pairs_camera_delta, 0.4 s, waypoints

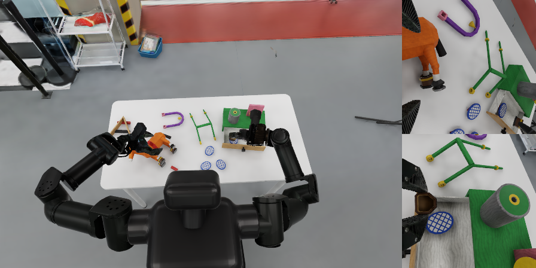R 184 18 1309, -34 5 94, 92 22 32, 33. L -225 46 1290, 61 -2 79, 58 69 -43, 95. Camera 1280, 0 -47 -88

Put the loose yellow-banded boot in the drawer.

R: position x=+118 y=-2 z=+37 rotation rx=-0.6 ry=+18.0 rz=-6.2 grip=-33 | L: position x=-40 y=+9 z=+27 rotation rx=-7.9 ry=-20.3 rz=-4.7 grip=-1
